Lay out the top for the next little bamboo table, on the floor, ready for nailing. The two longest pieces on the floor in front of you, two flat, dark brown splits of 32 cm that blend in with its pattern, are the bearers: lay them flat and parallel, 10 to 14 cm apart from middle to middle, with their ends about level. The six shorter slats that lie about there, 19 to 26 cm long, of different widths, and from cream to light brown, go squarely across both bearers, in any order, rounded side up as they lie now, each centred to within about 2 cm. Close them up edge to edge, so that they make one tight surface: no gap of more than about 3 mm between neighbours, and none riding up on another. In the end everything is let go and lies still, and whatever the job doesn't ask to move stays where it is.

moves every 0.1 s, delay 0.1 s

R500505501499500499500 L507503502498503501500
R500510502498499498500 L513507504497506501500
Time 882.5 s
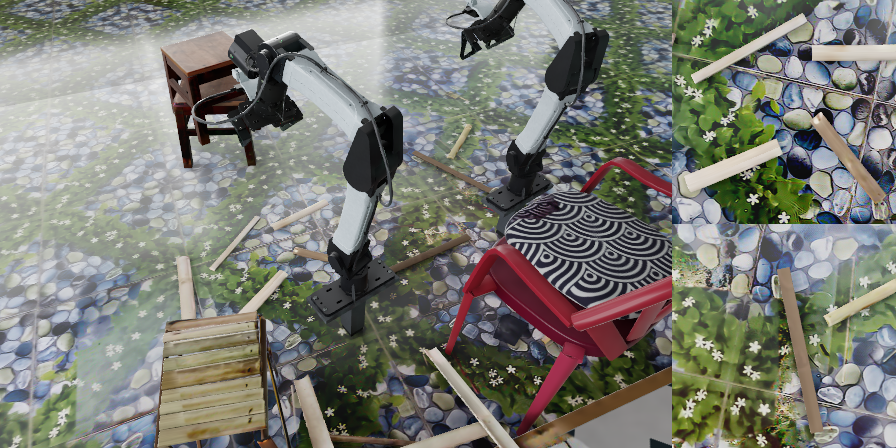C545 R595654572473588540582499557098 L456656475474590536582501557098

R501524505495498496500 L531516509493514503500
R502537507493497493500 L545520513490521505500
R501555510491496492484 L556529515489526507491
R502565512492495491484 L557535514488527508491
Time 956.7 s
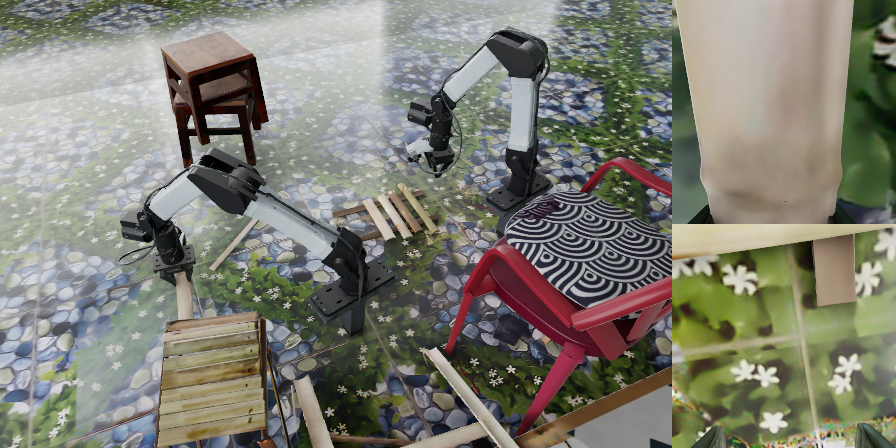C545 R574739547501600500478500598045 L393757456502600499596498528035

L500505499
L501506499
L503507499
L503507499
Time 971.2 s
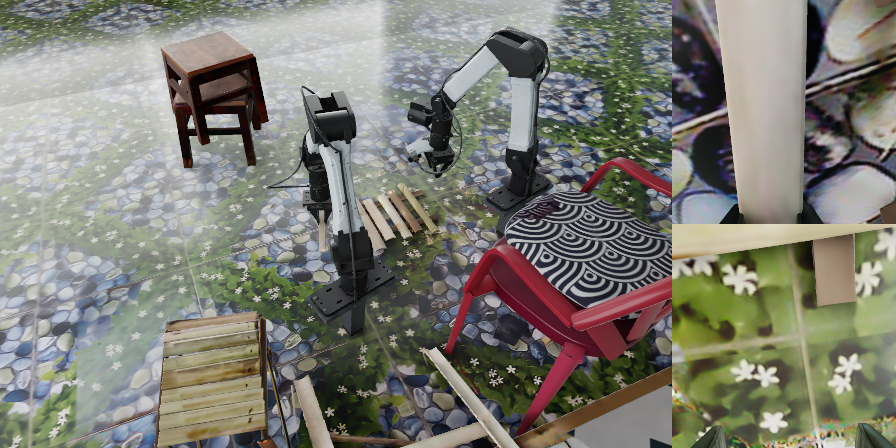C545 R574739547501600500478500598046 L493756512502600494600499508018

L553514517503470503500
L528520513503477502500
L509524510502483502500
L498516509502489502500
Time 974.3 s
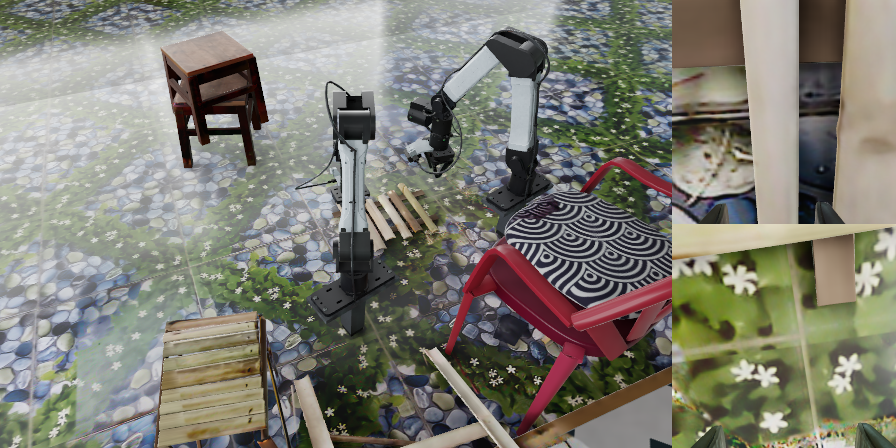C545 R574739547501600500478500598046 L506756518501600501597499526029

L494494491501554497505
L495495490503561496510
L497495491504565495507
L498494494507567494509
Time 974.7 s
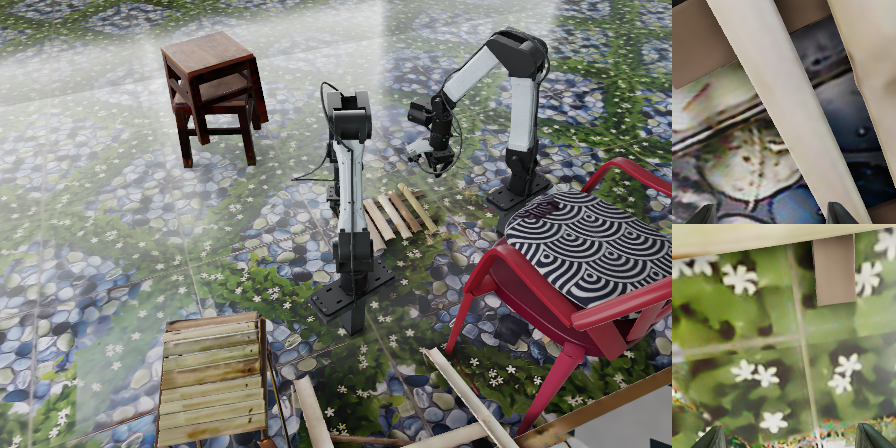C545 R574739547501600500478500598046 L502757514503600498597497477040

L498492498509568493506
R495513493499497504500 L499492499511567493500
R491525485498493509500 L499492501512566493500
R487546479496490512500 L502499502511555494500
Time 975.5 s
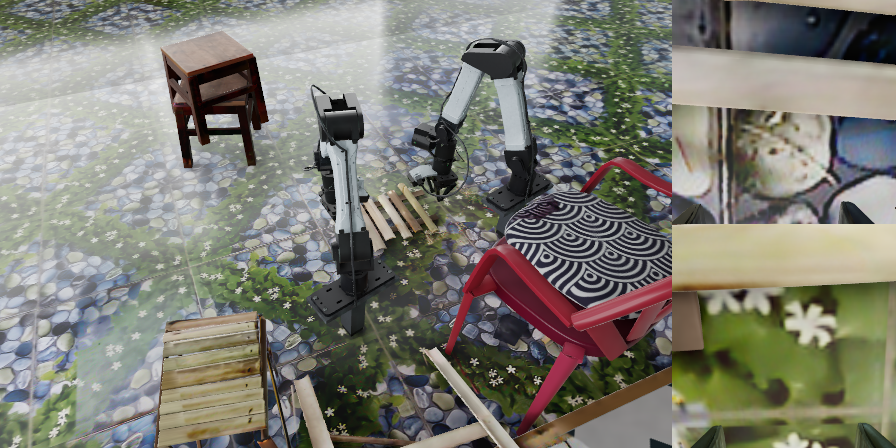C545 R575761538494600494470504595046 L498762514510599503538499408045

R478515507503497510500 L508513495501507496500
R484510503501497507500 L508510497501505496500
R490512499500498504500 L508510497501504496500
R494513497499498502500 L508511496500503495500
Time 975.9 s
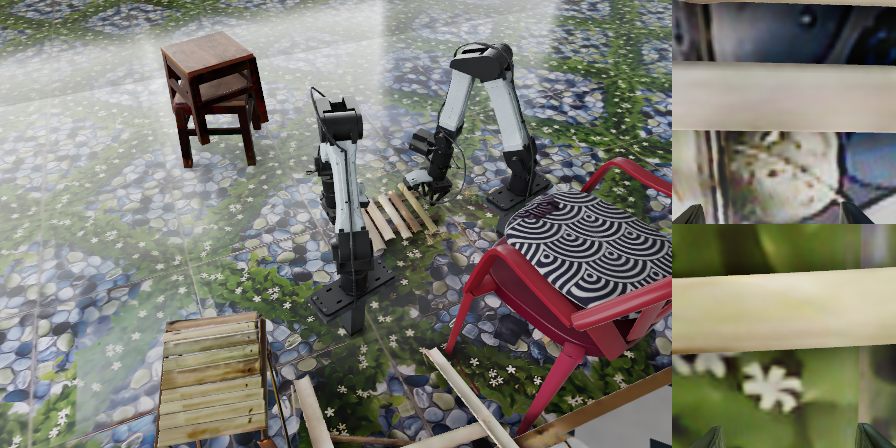C545 R571764540488599497469499595046 L498765514510599504536500407045

R495513497498498502500 L508511496500503495500
R494509498499498502500 L508508496500503496500
R494506498499498502500 L507504497500503496500
R494504498499498502500 L507503497500503496500
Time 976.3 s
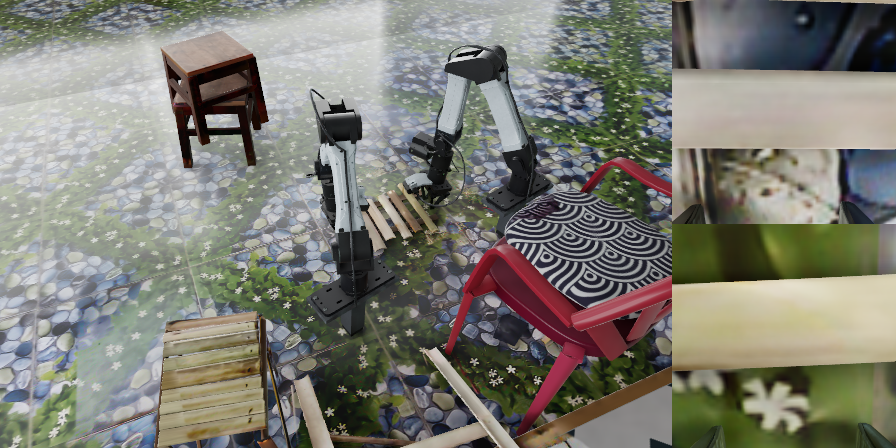C545 R571766540488599497469499595046 L498767514510599503536499407045

R495504498 L508503497500503496500
R495504497 L507503497500503496500
R496504497 L507503497500502496500
R496503497 L507503497500502496500
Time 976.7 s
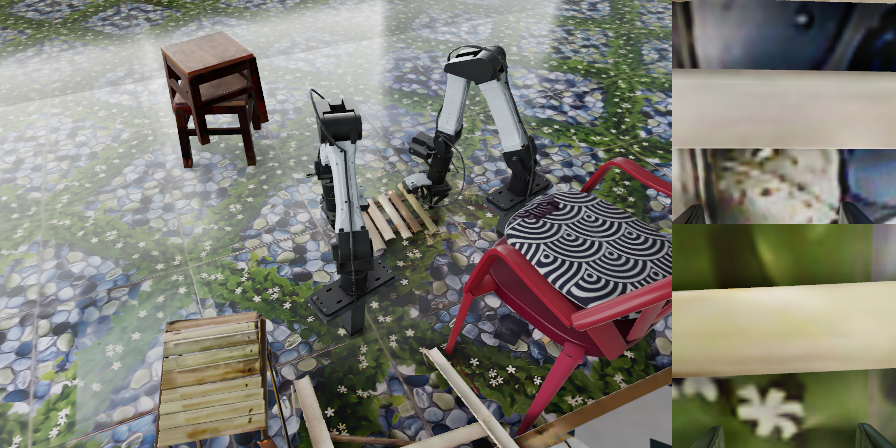C545 R571767540488599496468499595046 L498767514510599503536499407045

R497501498 L507503497500502496500
R497501499 L507503497500502496500
R497501498 L507503497500502496500
R497501498 L508503497500502496500
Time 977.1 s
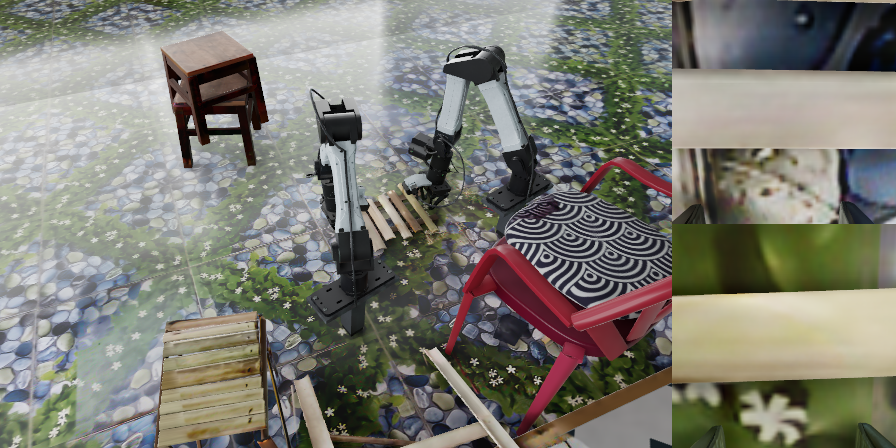C545 R571767540488599496467500594046 L498767514510599503536499407045

R497501499 L507503497500502496500
R498501499 L508503497500502496500
R497501499 L507503497500502496500
R498501499 L507503497500502496500
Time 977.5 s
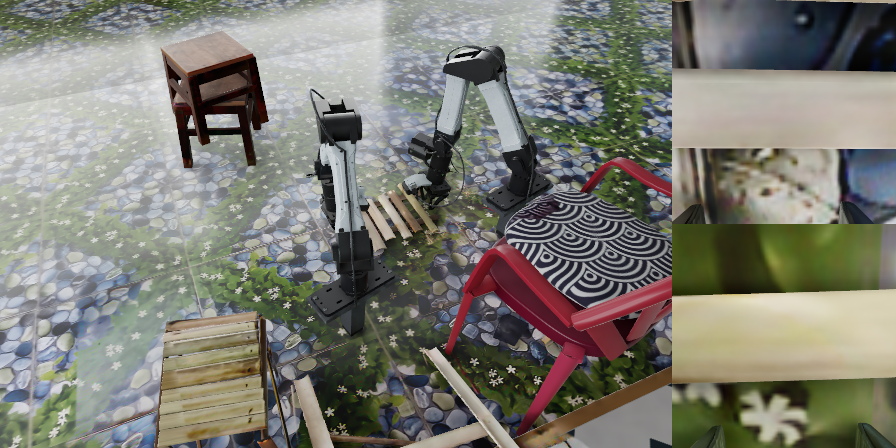C545 R571767540488599496467500594046 L498767514510599503536499407045

R497501499 L507503496500502496500
R498501498 L507503496500502497500
R498501498 L507503496499502497500
R498501498 L505503496
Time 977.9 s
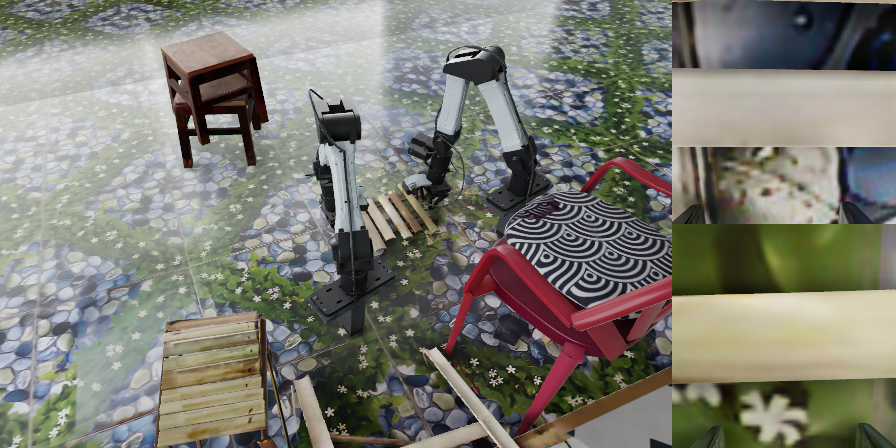C545 R571767540488599496467500594046 L498767514513599504535499406045

R499501498 L505503496
R498501498 L505503496
R499501498 L505503496
R499501498 L504503496
R499501498 L505503496
R498501498 L505503496
R498501498 L505503496
R498501498 L505503496
R498501498 L504503496
R496499497 L504502496
R494498496 L504502496
R487497494 L504502497
R483497494 L504502497
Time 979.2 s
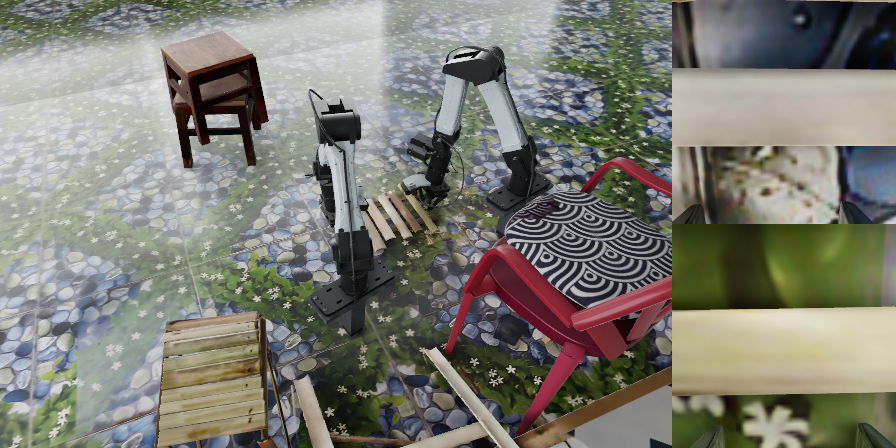C545 R568767539486599495465500594046 L498767514513599504535499406045

R481498494 L504502497
R483499492499504498500 L504502497
R485499491499504497500 L504502497
R485499491499504496500 L504502497
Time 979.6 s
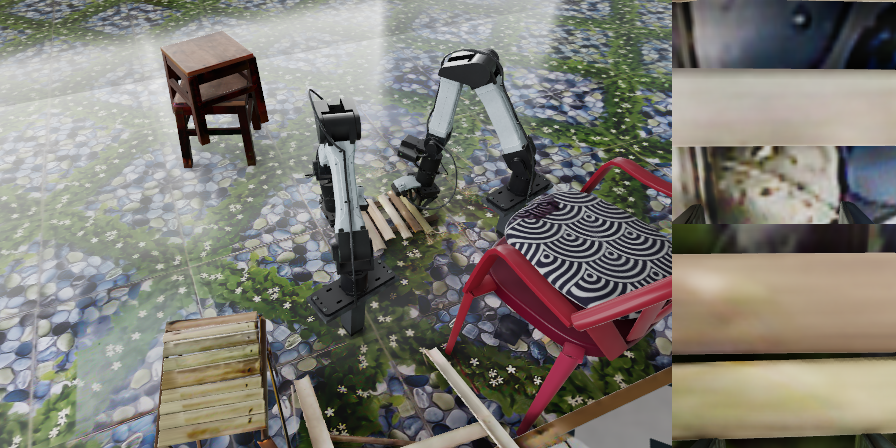C545 R558766536484599495463499593046 L498767514513599504535499406045

R486499492499504496500 L504502497
R486499493500504497500 L504502497
R493499496500505497500 L504502497
R497499498501505497500 L504502497
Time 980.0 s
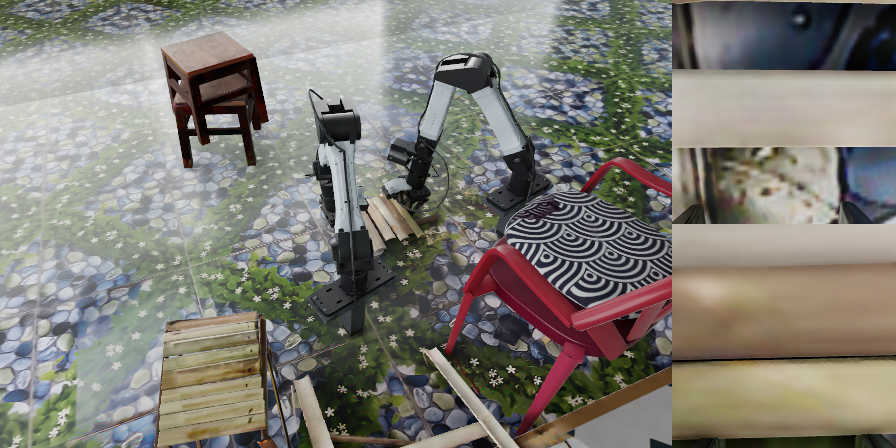C545 R552766533484598494464500593046 L498767514513599504535499406045

R502499501501504496500 L504502497
R503499502501503497500 L504502497
R504499503501503497500 L504502497
R505499504502503497500 L504502497
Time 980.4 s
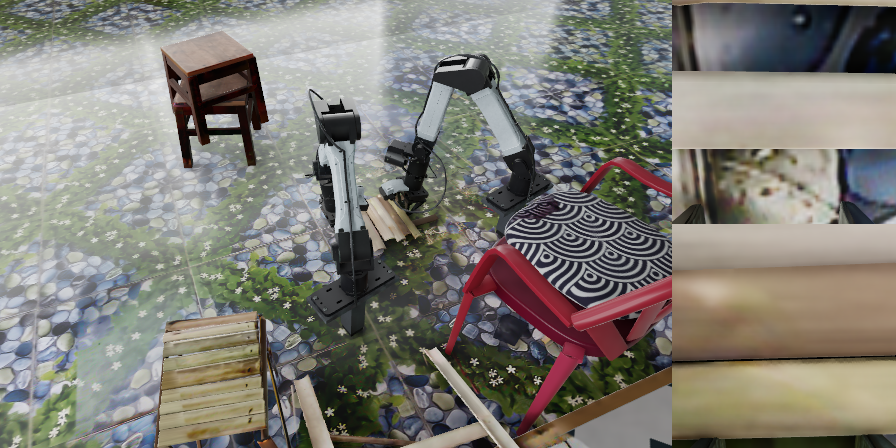C545 R552766533485599494465501594046 L498767514513599504535499406045

R505499504502503498500 L504502497
R505499504502502498500 L504502497
R504499504502502498500 L504502497
R504499503 L504502497
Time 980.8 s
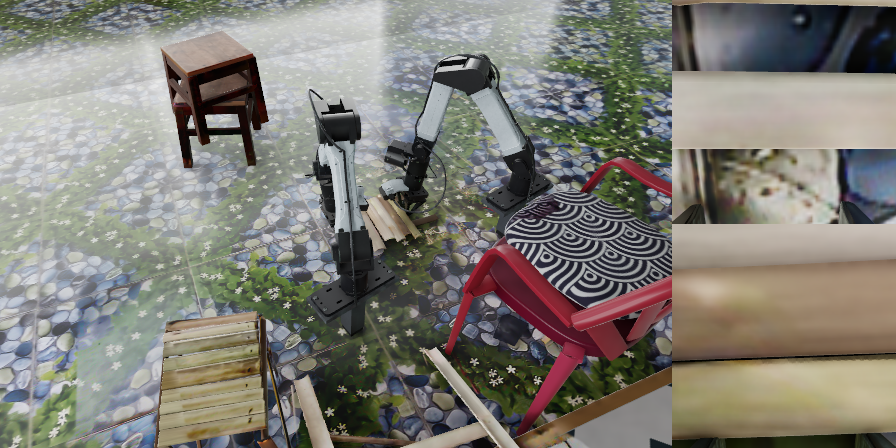C545 R552766533485599494466500594046 L498767514513599504535499406045

R503499503 L504502497
R502498502 L504502497
R501498501 L504502497
L504502497
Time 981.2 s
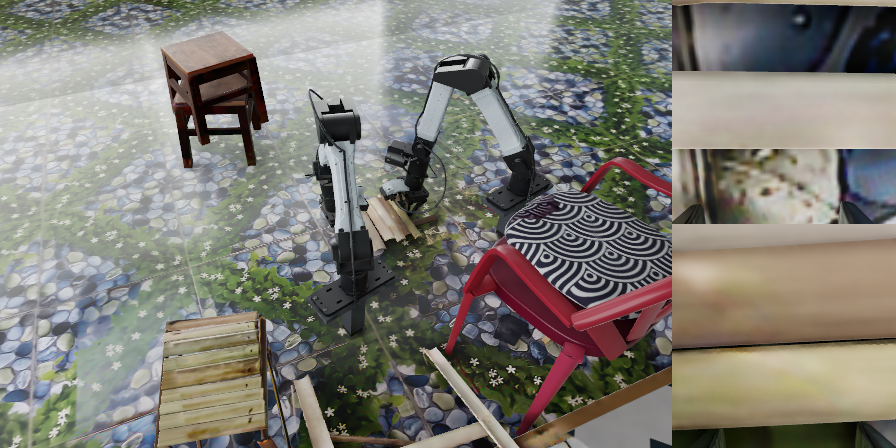C545 R553766533487599495467500594046 L498767514513599504535499406045

L504502497
L504502497
L504502497
L504502497
R499498500 L504502497
R498498501 L504502497
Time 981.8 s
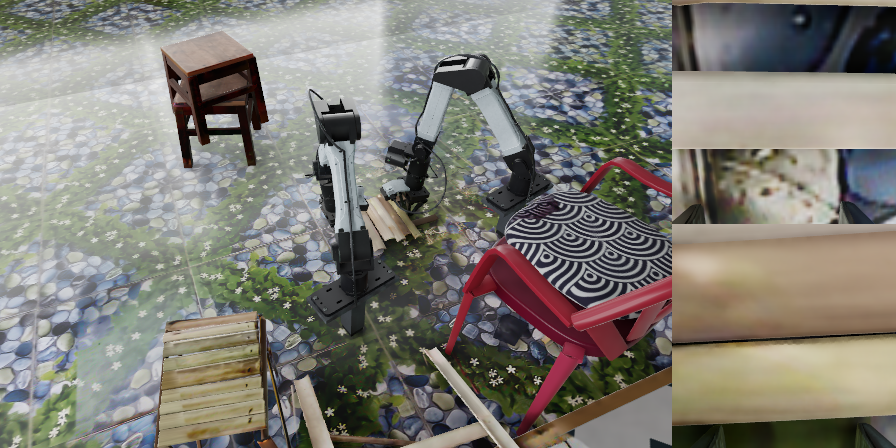C545 R553766533487599495467500594046 L498767514513599504535499406045

R498499501 L504502497
L504502497
R499490505501500503500 L506500498
R499479510502500506500 L508499498
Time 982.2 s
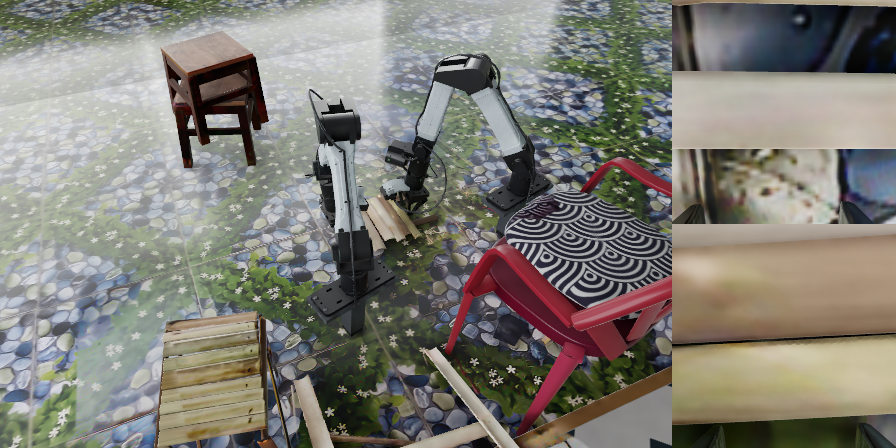C545 R553766533487599496467500594046 L498767514513599504535499406045

R511469512502499505500 L513499501
R522465514 L518498502
R525471508499499500500 L524498505
R522478501497498499500 L529498506
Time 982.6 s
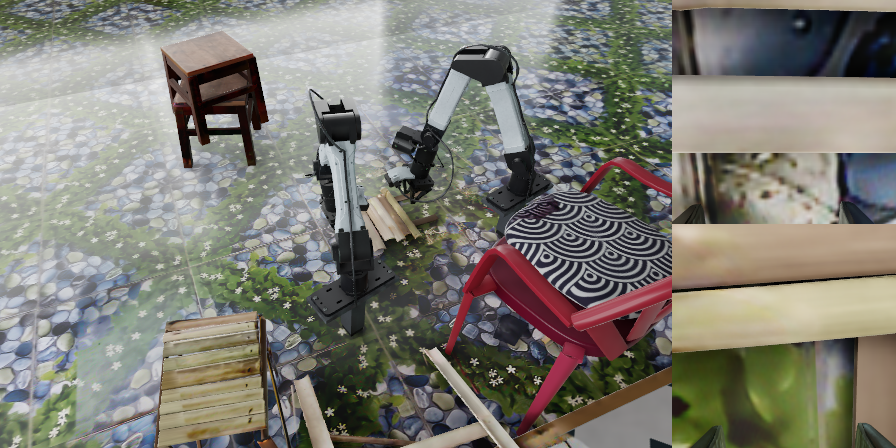C545 R557754538480598500469494595046 L500767514513599504534499406045

R531473501493496506500 L529498507
R500500500500500500500 L500500500500500500500
R500500500500500500500 L500500500
R488507496 L497500498
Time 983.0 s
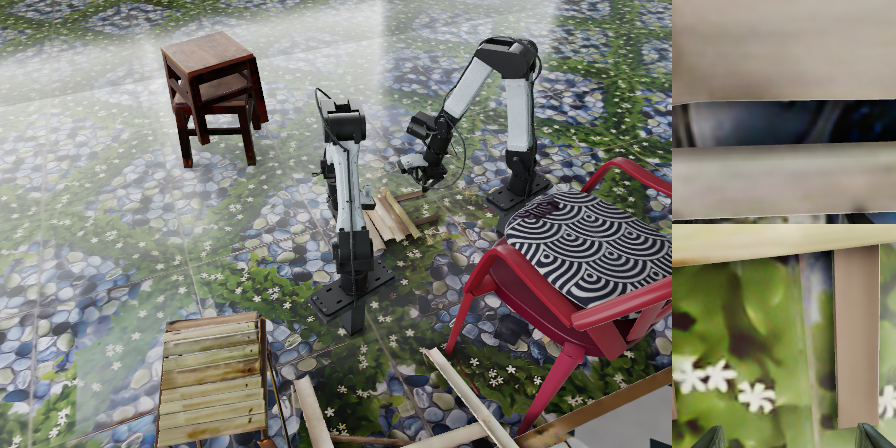C545 R561749539479598499469495595046 L504767515514599504532499405045

R498503500
R500502502 L498500498
R500502502 L498500498
R506493504499501503539 L501499498
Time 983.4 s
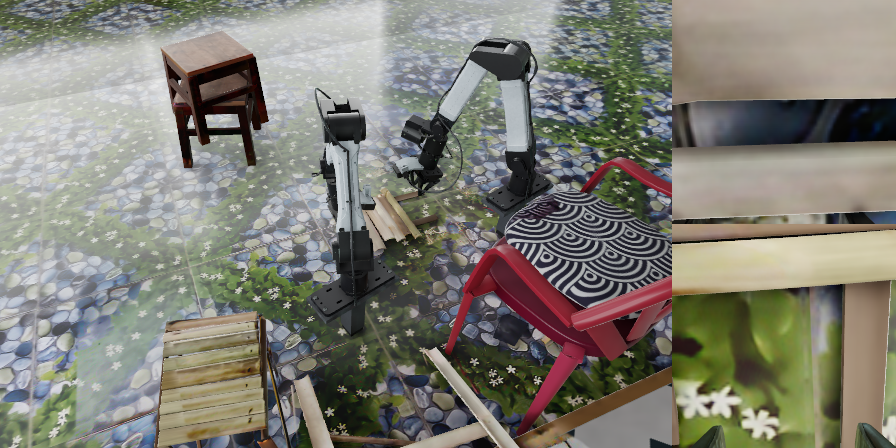C545 R560750538479598499468495595046 L504767515514599504533499405045

R513483506497501505539 L504498500
R531467509493499512521 L509497502
R542456510490497518500 L516497505
R552464507487494522500 L522497507
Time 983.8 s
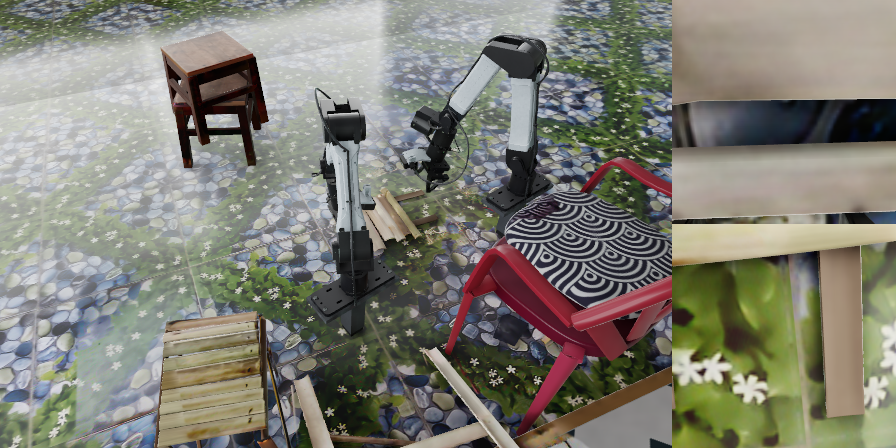C545 R569741544469595498475494597085 L504767515513599504533499406045

R553475501485490524500 L528497509
R540490491486487520500 L523497509
R525495485488486517500 L516497507
R506498480492486513500 L510497506
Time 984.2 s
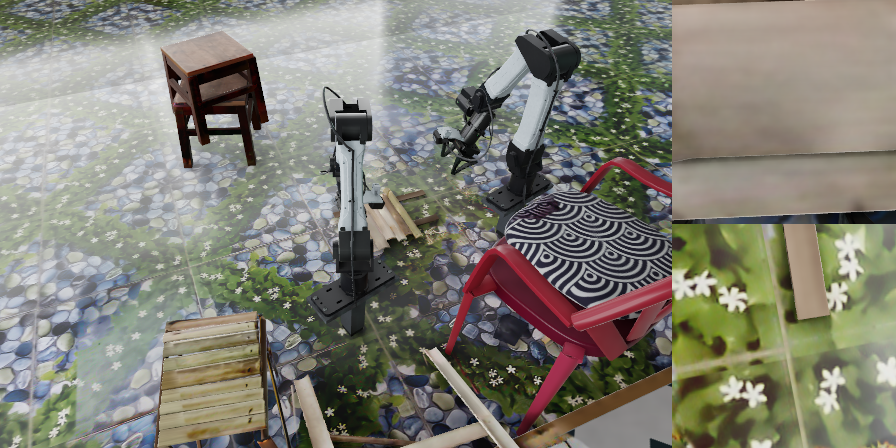C545 R586735550453588491477498597085 L511767517513599503532499405045

R499498483494489509500 L507497505
R496498488496493507500 L505497504
R496499491496496505500 L505497504
R497499493496497503500 L505497504
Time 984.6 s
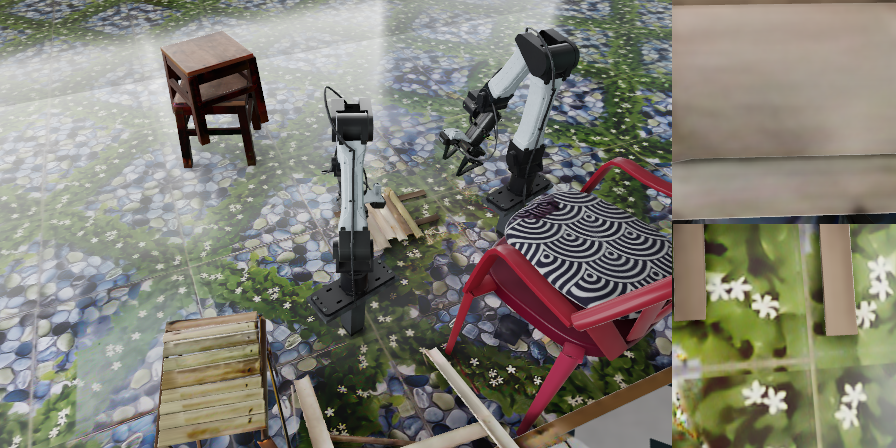C545 R586734547449585485469498595085 L511767517513599503533499405045

R498500493495498503500 L504497504
R498500494496499502500 L502498503
R498499498 L499498502
R498498501 L497498502
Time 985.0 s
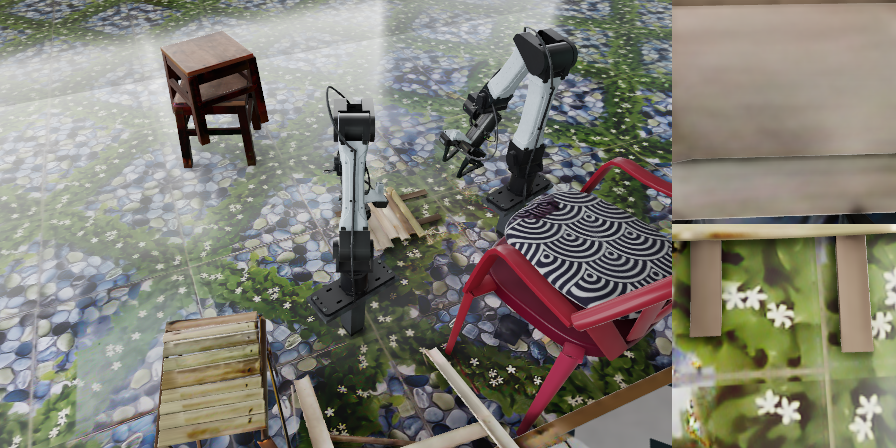C545 R586735545447583481467501595085 L513767517513599503533499406045

R499499501 L497498502
L497498502
L497498501
L497498501
L498498501
L498498501
L498498501
L498498501
L493486507504500500500
L490473512507500500500
L486462507506501500500
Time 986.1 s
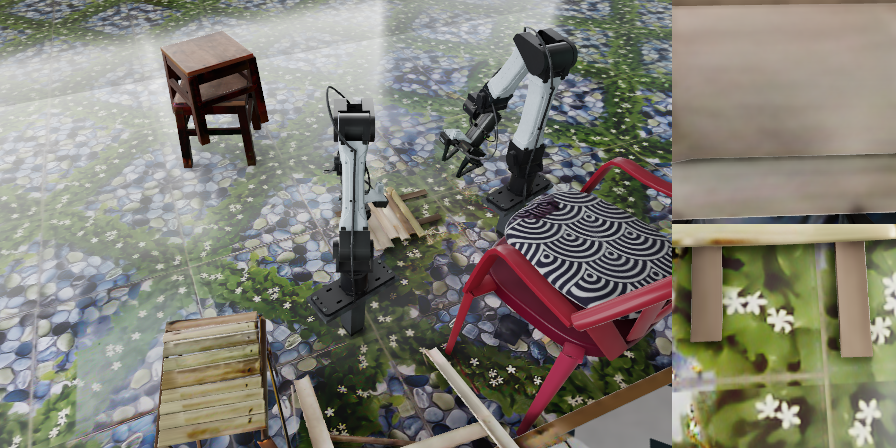C545 R585734545447583481467501594085 L513766518513599504533499406045

L481454502505501500500
L486461495
L494473490499502499500
L504468488497503497500
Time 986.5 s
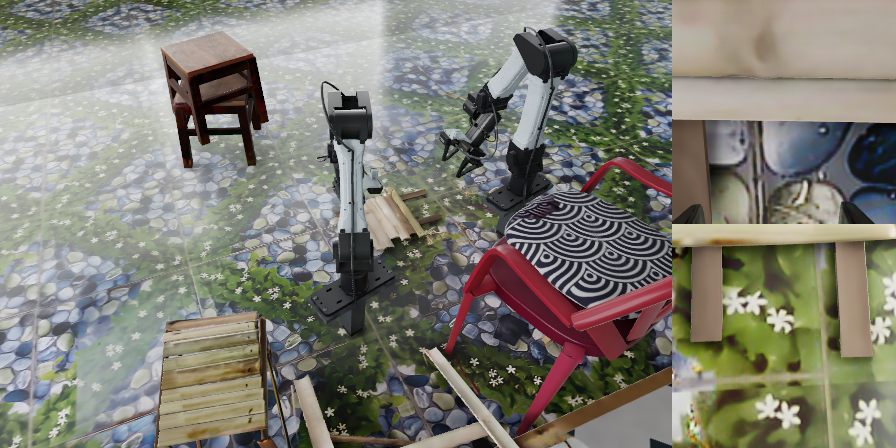C545 R585734545447583481467501594085 L508753521513599510535505406045

L510456489497503494500
L516436496500503491500
L520422504503502488500
L523417506504501486523
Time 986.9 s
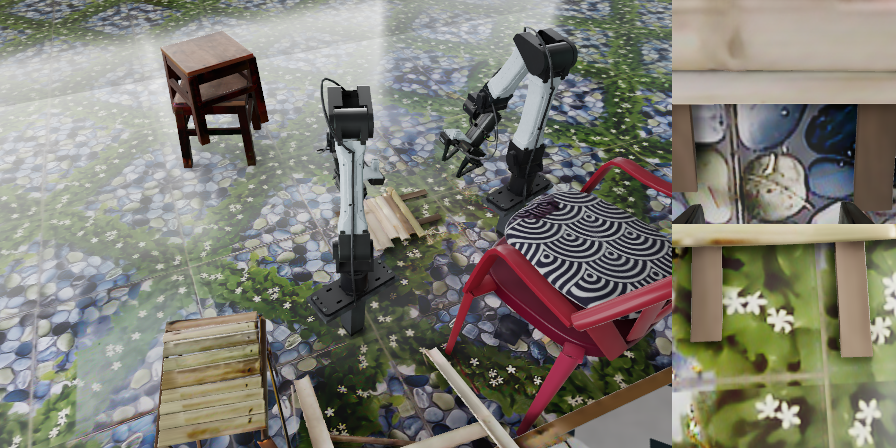C545 R585734545447583481467501594085 L512736520521597509534501406051

L524419502502501485523
L525425498501501485529
L524429497500500486518
L521444495500500488509
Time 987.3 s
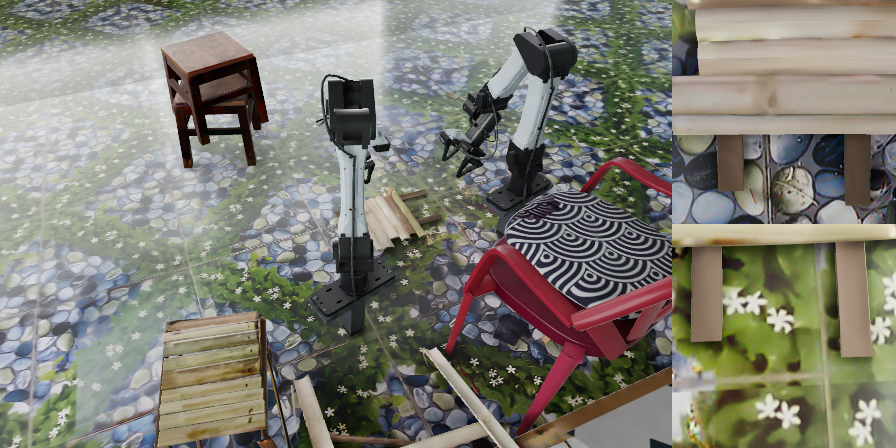C545 R585734545447583481467501594085 L517716523532594513534501406085

L518457495500500490500
L513474493499501493500
L509484494499501496500
L507488497
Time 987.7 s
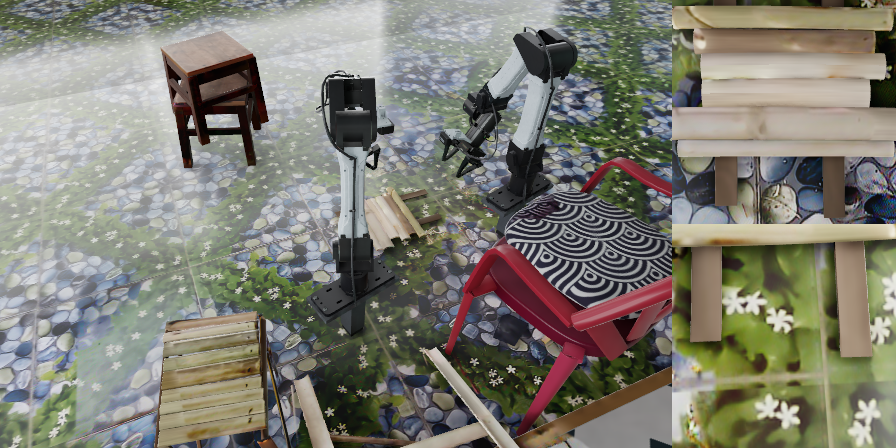C545 R585734545447583481467501594085 L520708522538592511535497406085

L506489499
L505489501503501498500
L505489502503501498500
L504490502504501499500
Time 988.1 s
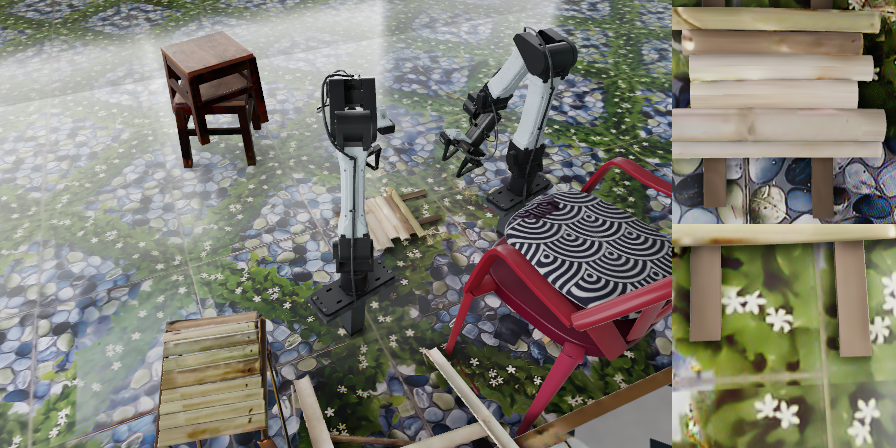C545 R585734545447583481467501594085 L520707521539591510535495406085

L503491502503501499500
L501494501
hold
hold
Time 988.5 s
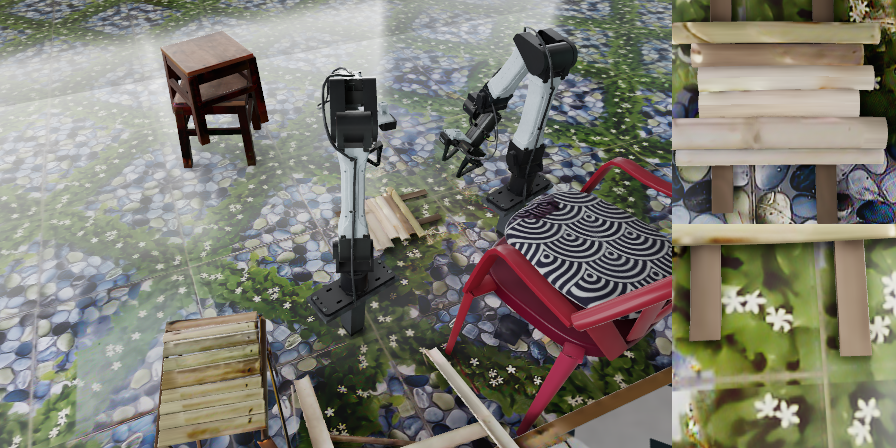C545 R585734545447583481467501595085 L521705522540591512534498406085

L499502500
L499502500
L499502500
L499502500
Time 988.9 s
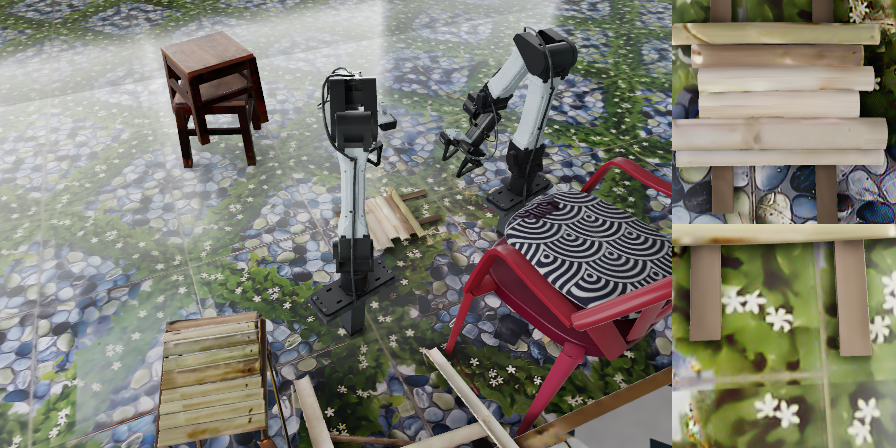C545 R585734545447583481467501595085 L521705522540591512534498406085

L499502500
L499502500
L499502500
hold
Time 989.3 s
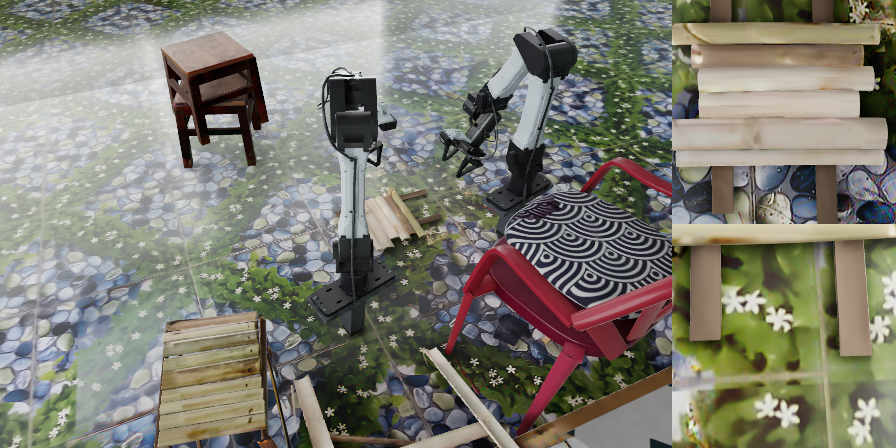C545 R585734545447583481467501595085 L521705522540591512534498406085

hold
hold
hold
hold
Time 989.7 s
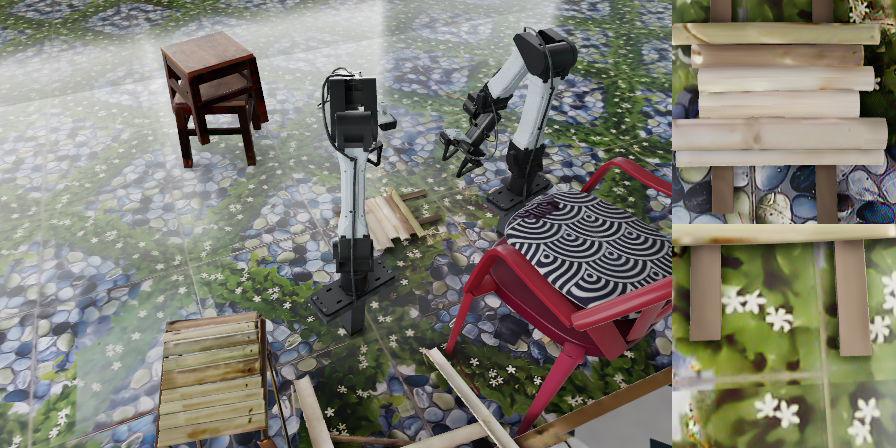C545 R585734545447583481467501595085 L521705522540591512534498406085

done
